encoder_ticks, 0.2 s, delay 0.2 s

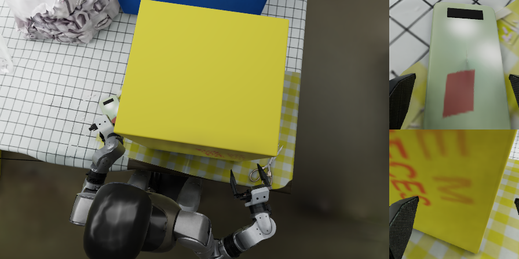R joints 21 -19 -69 -36 31 41 73, 169 -280 187, 90 36 -24, 37 -93 -3, 82. L joints -5 22 -3 -25 -62 35 65, 285 224 35, 66 39 -65, 58 -81 10, 81. Camera 148 -114 939, 16 2 -99, 16 -99 1
2291,1832,1268,1641,2401,2518,2875,82,1991,2298,2013,1762,1343,2451,2784,81

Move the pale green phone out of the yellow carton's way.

2291,1832,1268,1641,2401,2518,2875,82,2013,2274,1981,1804,1401,2387,2716,82
